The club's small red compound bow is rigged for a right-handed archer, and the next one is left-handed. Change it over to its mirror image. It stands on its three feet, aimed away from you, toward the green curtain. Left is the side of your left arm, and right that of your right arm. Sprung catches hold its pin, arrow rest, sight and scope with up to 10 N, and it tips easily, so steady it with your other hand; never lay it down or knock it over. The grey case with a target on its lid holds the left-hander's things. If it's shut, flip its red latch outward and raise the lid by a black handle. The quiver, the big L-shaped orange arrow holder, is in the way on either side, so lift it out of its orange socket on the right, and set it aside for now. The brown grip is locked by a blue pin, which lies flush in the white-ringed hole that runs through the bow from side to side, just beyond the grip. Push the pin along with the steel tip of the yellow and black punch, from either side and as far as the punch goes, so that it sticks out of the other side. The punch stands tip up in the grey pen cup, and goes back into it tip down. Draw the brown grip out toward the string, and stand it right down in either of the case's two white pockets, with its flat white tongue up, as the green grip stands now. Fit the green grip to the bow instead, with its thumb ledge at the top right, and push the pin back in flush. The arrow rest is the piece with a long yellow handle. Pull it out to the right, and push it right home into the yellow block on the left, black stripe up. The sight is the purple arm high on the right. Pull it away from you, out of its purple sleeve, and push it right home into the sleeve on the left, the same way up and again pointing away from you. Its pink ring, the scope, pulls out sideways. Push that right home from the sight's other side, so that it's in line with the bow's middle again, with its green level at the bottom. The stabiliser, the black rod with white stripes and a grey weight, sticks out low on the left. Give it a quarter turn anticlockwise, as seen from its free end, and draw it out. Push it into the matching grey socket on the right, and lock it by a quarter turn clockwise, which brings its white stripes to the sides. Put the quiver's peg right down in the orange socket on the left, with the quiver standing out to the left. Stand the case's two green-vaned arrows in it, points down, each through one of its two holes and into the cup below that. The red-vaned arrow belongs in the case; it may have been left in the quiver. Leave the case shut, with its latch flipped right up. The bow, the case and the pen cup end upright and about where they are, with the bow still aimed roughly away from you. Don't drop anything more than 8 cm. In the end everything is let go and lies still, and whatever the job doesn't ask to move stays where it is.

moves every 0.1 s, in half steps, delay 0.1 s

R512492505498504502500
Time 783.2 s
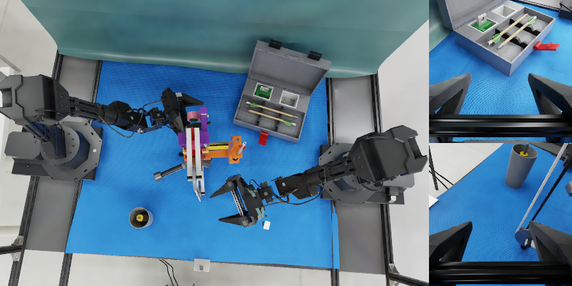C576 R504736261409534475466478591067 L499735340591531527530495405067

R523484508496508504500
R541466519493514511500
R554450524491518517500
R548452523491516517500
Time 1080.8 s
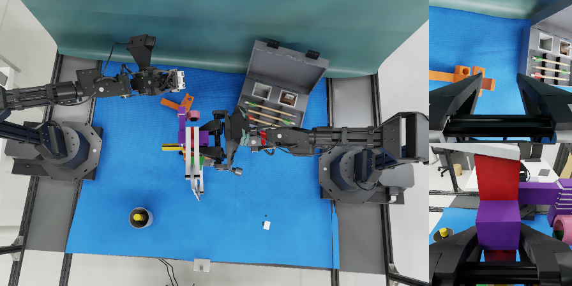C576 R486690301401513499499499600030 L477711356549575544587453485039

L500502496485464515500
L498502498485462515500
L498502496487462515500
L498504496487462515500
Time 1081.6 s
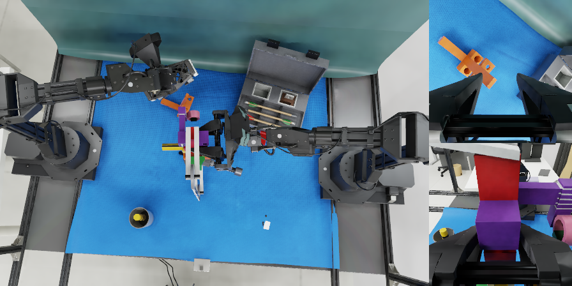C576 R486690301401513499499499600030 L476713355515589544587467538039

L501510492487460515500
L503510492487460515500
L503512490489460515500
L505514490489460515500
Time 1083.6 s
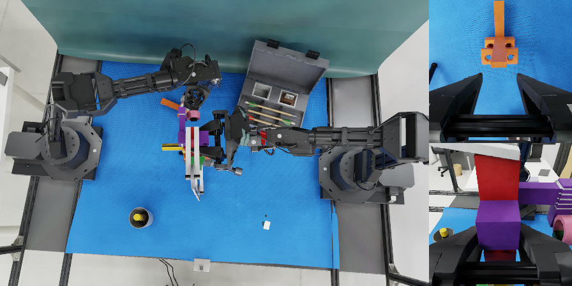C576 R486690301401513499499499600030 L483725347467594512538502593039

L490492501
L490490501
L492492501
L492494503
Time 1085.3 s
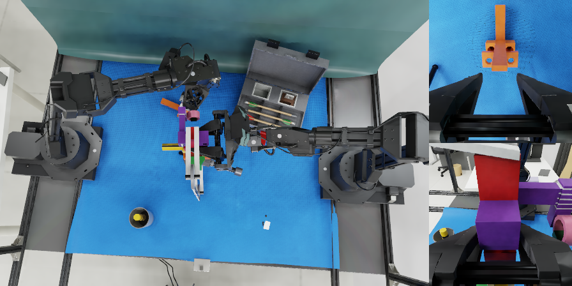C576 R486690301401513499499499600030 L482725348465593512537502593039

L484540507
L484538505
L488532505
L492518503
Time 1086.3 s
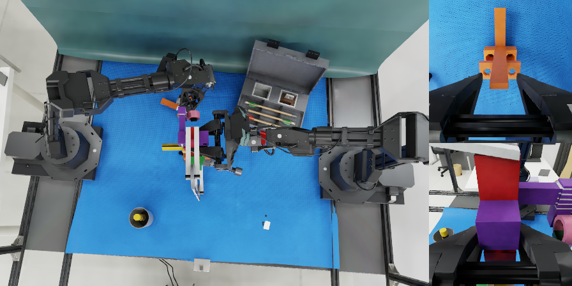C576 R486690301401513499499499600030 L479732349466593512536502593039

L500502500500500498461
L500500500500500500475
L500500500498500500481
L500500500500500500481
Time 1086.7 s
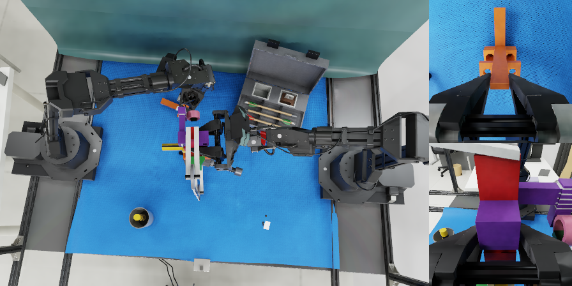C576 R486690301401513499499499600030 L479732349466593512537501593020

L500500500500500500481
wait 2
L500486498
L500472498
L502454502500506500490
L504438502498510498490
L504446504496524496490
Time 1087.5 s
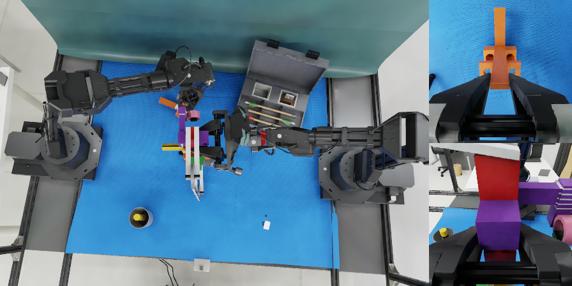C576 R486690301401513499499499600030 L478729349465593512537503593020

L502460506496536496490
L502472506496544496490
L502474504496546496490
L498476500494546498490
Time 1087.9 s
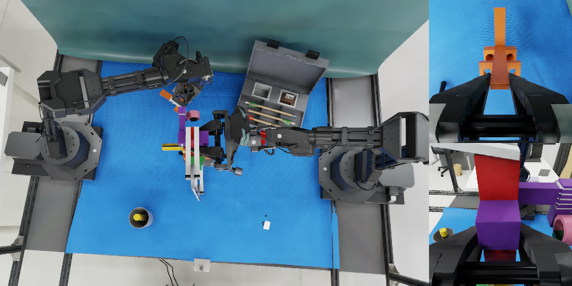C576 R486690301401513499499499600030 L478722350469594515556505583020

L496476496494546498490
L494468494494546498490
L493462490494546496490
L491452485494546494490
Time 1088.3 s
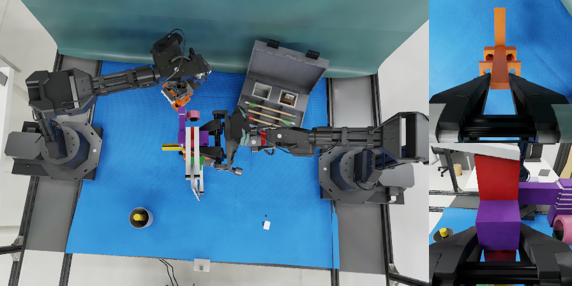C576 R486690301401513499499499600030 L477717351474595519576508564020

L488444479496546494490
L484438473496548494490
L482436469494548494490
L479440465494548496490
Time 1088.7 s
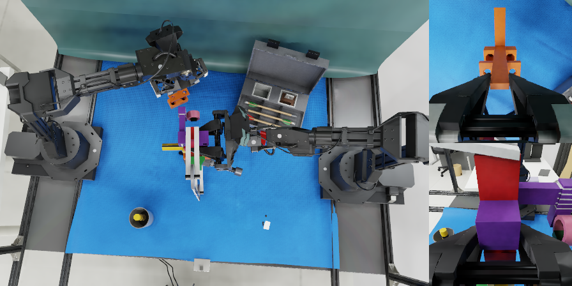C576 R486690301401513499499499600030 L474707349483596521591507540020

L477444466496546496490
L479452465496546496490
L482458467496548498490
L482464469496548498490
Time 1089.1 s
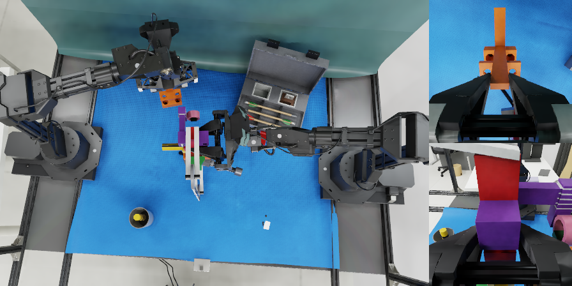C576 R486690301401513499499499600030 L470697345492597522599506513020

L484470469496548498490
L484476469496548500490
L486480469496546500490
L488484469496546500490
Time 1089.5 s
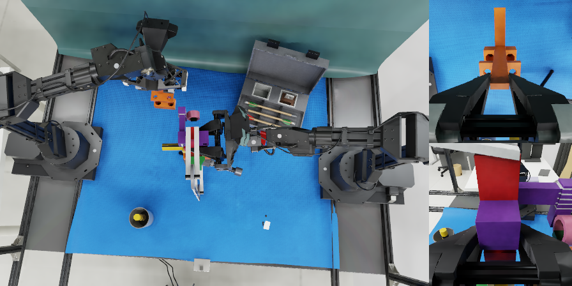C576 R486690301401513499499499600030 L466690341499598521599505485020

L490486469496548500490
L492488469496548500490
L492490467496548500490
L494492466496548500490
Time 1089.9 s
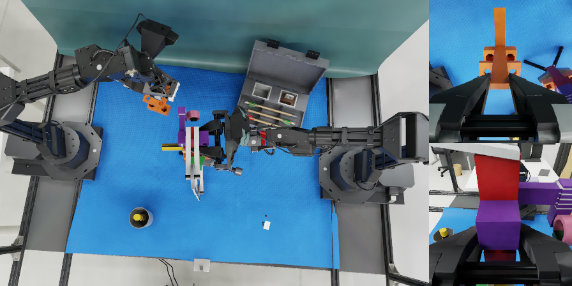C576 R486690301401513499499499600030 L463687337504598518591504458020

L495496464496548500490
L497500464496548500490
L497500462496548500490
L499502460496548500490
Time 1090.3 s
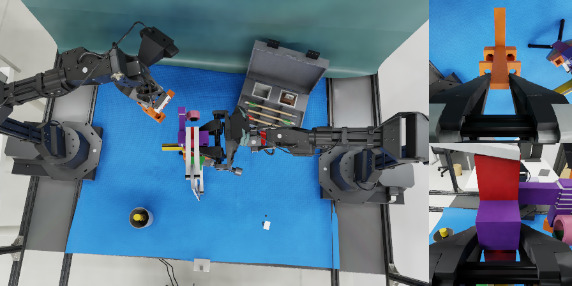C576 R486690301401513499499499600030 L461684332509599514576503435020

L499504458496548502490
L501506454496548502490
L502508452496548500490
L502512448496548500490
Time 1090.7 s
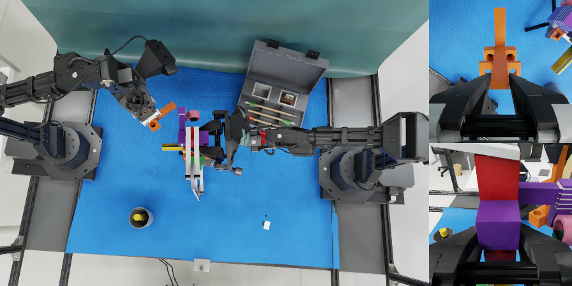C576 R486690301401513499499499600030 L460684326512599510554502416020

L506514443498548500490
L507516435498548500490
L509518431498548500490
L509520431498546502490
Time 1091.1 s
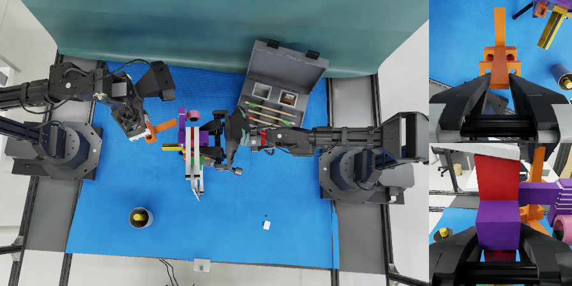C576 R486690301401513499499499600030 L459684316514599505529500404020

L512520439498538502490
L512520449500532502490
L511518463500522502490
L518518471500516500490
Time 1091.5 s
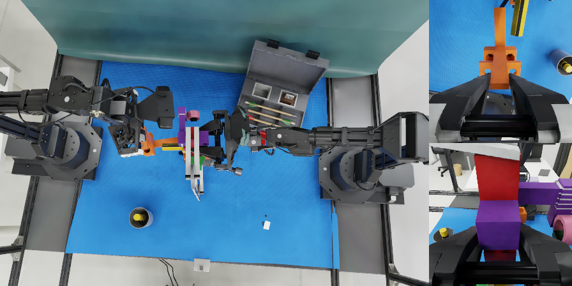C576 R486690301401513499499499600030 L460686307515599502509500400020

L522518476500514500490
L526520478500512502490
L527522480498510504490
L527520482498508504490
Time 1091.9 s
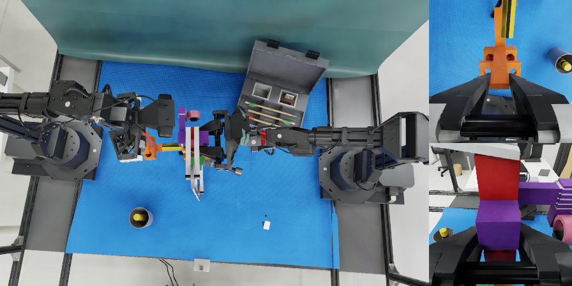C576 R486690301401513499499499600030 L461687305516599501504500400020

L527518486500508502490
L531514488500506502490
L531512490
L525512490
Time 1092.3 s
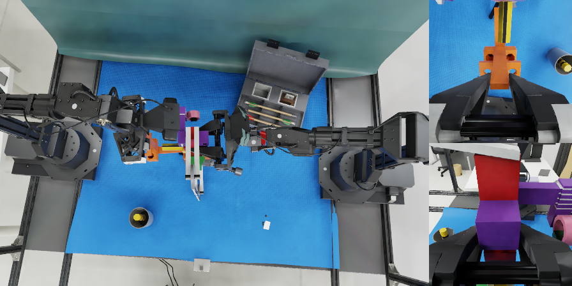C576 R486690301401513499499499600030 L463688304515599501502500400020

L521510490
L519510491
L519510491
L517510491
L517510491
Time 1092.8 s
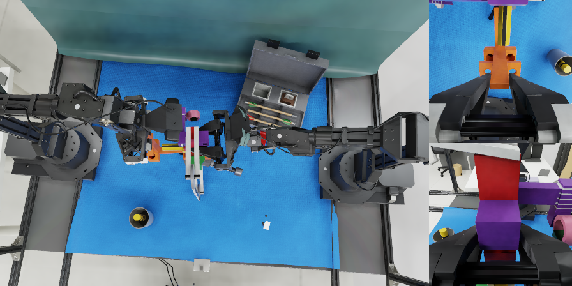C576 R486690301401513499499499600030 L464688304515599501502500400020

L513506491
L508502493
L504500496
hold
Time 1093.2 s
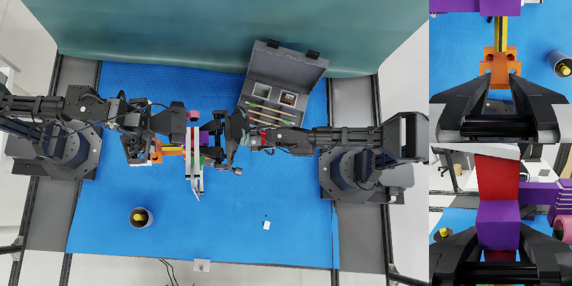C576 R486690301401513499499499600030 L466689303514599500500500400020

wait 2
L500504502
L500506500498502500490
L498508500
L496510502
L494514504
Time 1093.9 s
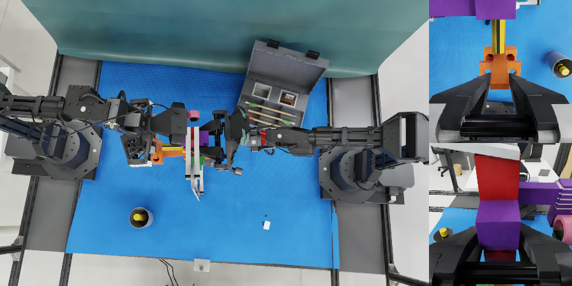C576 R486690301401513499499499600030 L467689302515599499499500400020

L494514504
L494514504
L494512504
L494514504
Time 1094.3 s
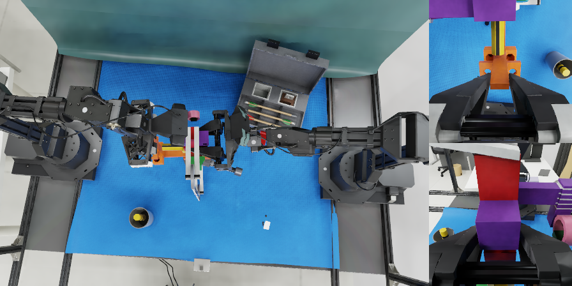C576 R486690301401513499499499600030 L467691302515599499498499400020

L494514504
L494514504
L494514504
L492516505
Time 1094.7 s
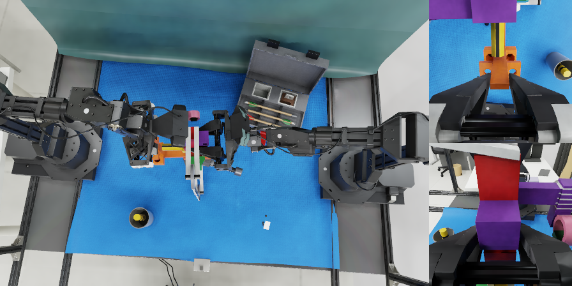C576 R486690301401513499499499600030 L467692302515599499498500400020

L492518505
L494518502
L494518502
L494520502
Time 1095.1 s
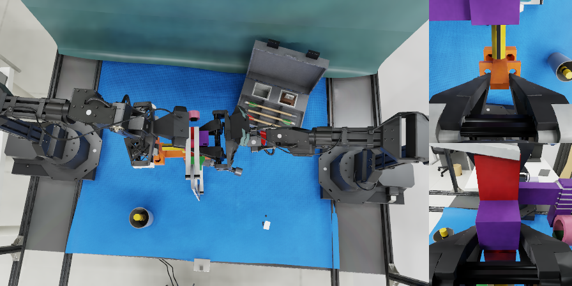C576 R486690301401513499499499600030 L467694303515599500499500400020

L494518502
L492518503
L492518503
L492512503
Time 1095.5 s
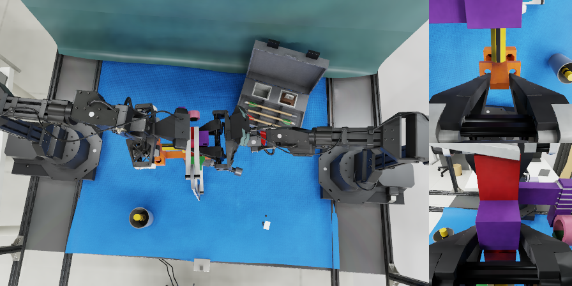C576 R486690301401513499499499600030 L467697303515599500498500400020

L492506503
L492506503
L494506502
L494506502
L494506502
L494506502
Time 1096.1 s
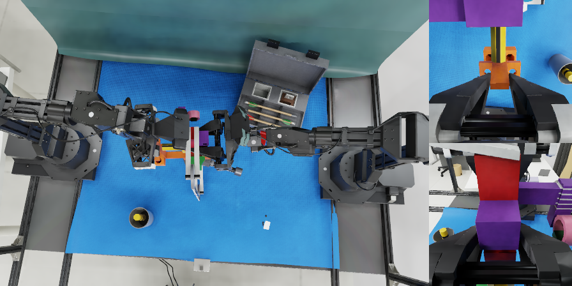C576 R486690301401513499499499600030 L467698303515599500498500400020

L500500500500500500490
L500500500
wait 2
R500498498500500502521 L500500500500500500519
R500498498500500502521 L500500500500500500519
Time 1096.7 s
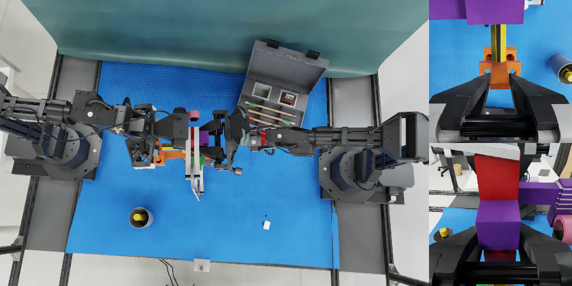C576 R486690301401513499499499600031 L467698303516599499499500400021

R500498500500500500518 L500500500500500500515
hold
hold
hold
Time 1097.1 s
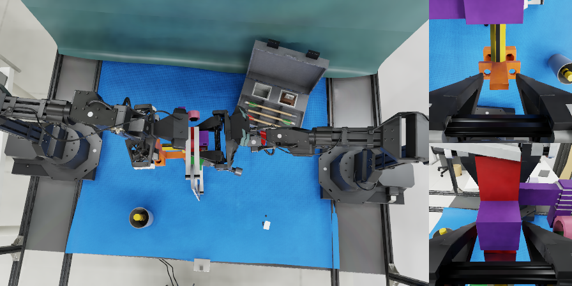C576 R486690301401513499499499600050 L467698302516599499499499400037

hold
R520498501 L500498500
R540496501 L500496500
R564492501 L500494500
R579492504 L500490500
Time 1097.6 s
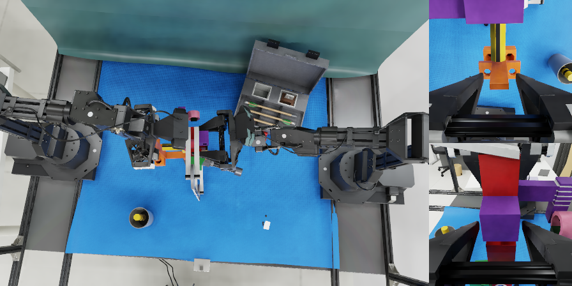C576 R490690301401513499499499600050 L467698302515599499499499400037

R564496503 L500490500
R563502513502502496500 L502488500
R566510521504506494500 L504484500
R551528544507514487500 L502482500
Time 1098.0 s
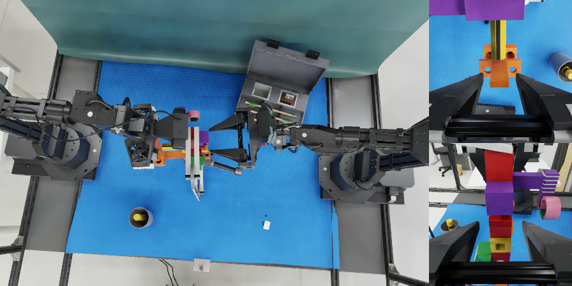C576 R502688302401513500500499600050 L466697303514599499499500400037

R531542562507522481500 L502482500
R514546557505520482500 L502484500
R512550559507520479500 L504484500
R515554563506522477500 L502484500
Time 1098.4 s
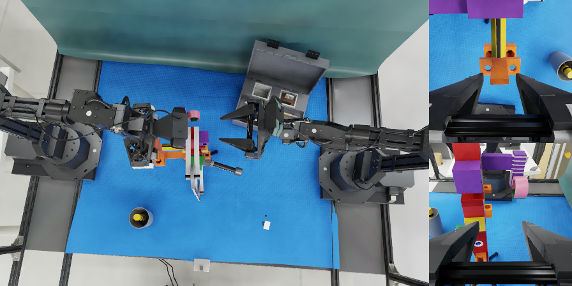C576 R507691312403520511510495599050 L466696303514599499499500400037

R514558561504520478500 L502484500
R516562559502520476473 L502484500
R521566563504520472473 L504482500
R520562557502518474485 L504482500
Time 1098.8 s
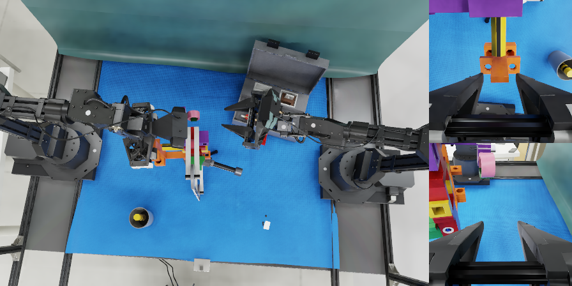C576 R510698322408531524522489597032 L466695303514599499499500400037

R524564556502518472500 L502484500
R528564556502518470500 L502484500
R526558550500516474500 L502484500
R530556548500516472500 L502482500
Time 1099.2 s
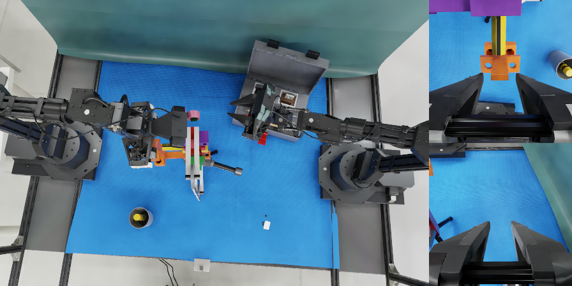C576 R514708332417544534531484594024 L466694303514599499499500400037

R534560548500514470500 L502482500
R529552542498512472500 L502484500
R533554540494510472500 L502484500
R539556537492512471500 L502482500
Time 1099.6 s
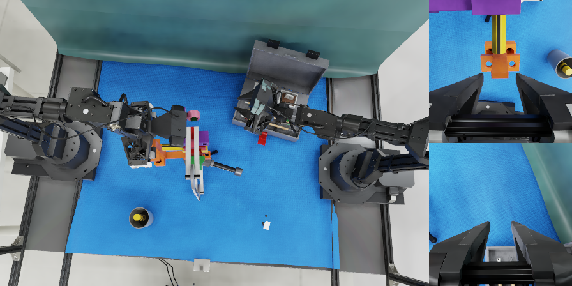C576 R520717339429557541535478591024 L465693303514599499499500400037

R534550530488512477500 L502482500
R538552527488510473500 L504482500
R544558527486508469500 L502484500
R536550519488506475500 L502484500
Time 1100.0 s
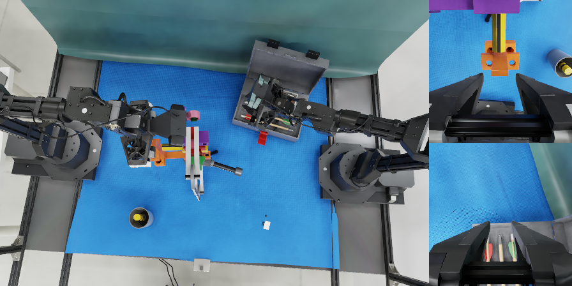C576 R528726344442570541536477590024 L465692303514599499499500400037

R539550515486506475500 L502484500
R545556511482504471500 L502482500
R535544507484504477500 L502484500
R536544501480502477500 L502484500
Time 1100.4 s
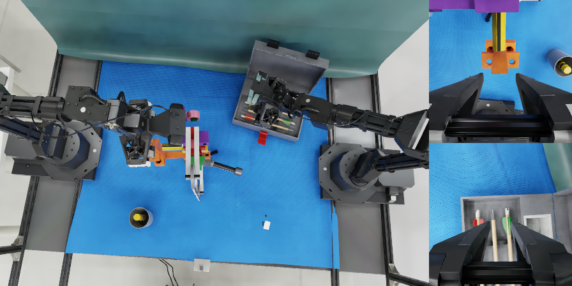C576 R535734347455582536536479591024 L465691303514599499499500400037

R536544495478498478500 L502484500
R534540496481500481500 L502486500
R528532494481500485500 L502484500
R523528490481498485500 L502486500
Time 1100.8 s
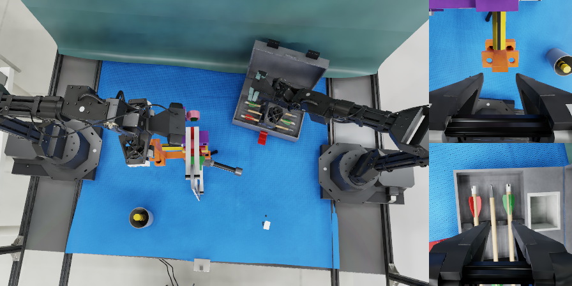C576 R542741346465590527534485593024 L465690303514599499499500400037

R523526490483498487500 L502486500
R518522493485498489500 L502486500
R514520493487498491500 L502486500
R512518493487496493500 L502488500
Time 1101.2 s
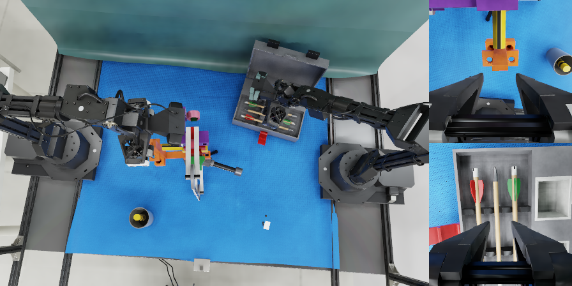C576 R545744344471594518532492594024 L465689303514599499499500400037

R512516493488496495500 L502488500
R512516493488498495500 L502488500
R510514493490498495500 L502486500
R508512493492498495500 L502490500
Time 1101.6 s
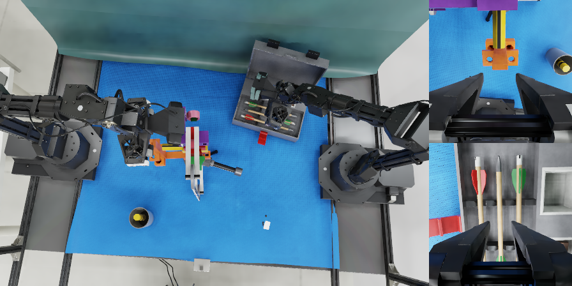C576 R548746343474596512531497595024 L465688303515599499499500400037

R504508496494498496500 L500494500
R500506498 L502496500
R498504502
R498506502
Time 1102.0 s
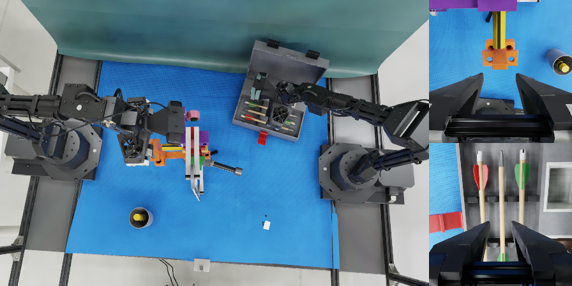C576 R548746342475596509530499595024 L465688303515599499499499400037

R498506502
R500504500
hold
hold
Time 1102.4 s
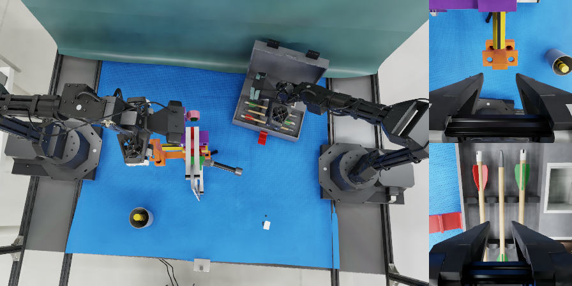C576 R548747342475597508530500595024 L465687303515599499499499400037

hold
R500510500
R500520500
R500534502
R502544500502500500500
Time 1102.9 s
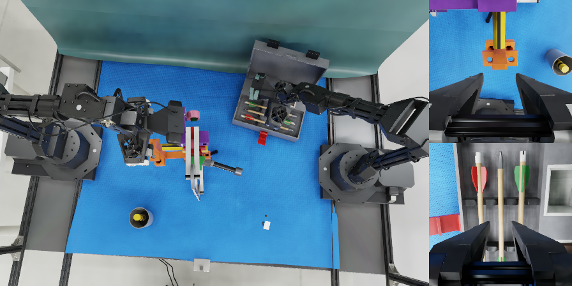C576 R548749343475596508529499596024 L465687303515599499499499400037

R506542496
R507538491
R509526489
R507516489
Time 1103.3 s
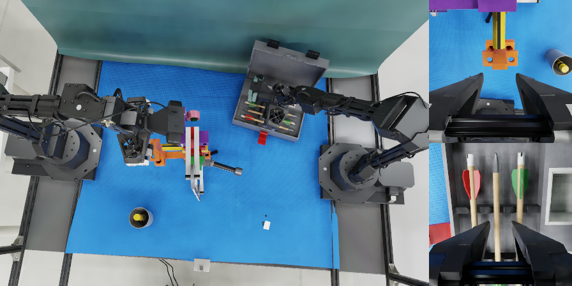C576 R547754344474596510530498595024 L465687303515599499499499400037

R509510489
R509508489
R509508489
R509506489
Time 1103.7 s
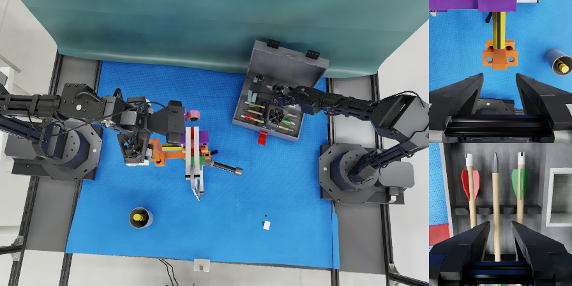C576 R547755344474596510530498595024 L465687303515599499499499400037

R507506491500500498477
R504502494500500500477
R500500498500500500489
hold
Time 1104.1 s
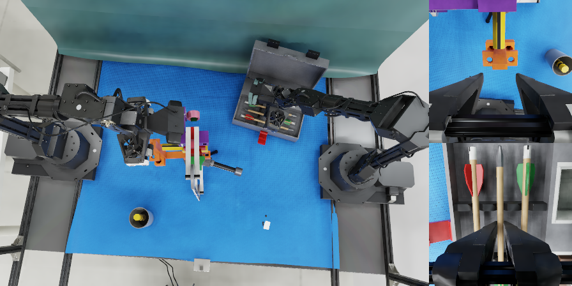C576 R548756343475596509529498596005 L465687303516599499499499400037

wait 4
R500490500
R500480500
R500464500
R496452504
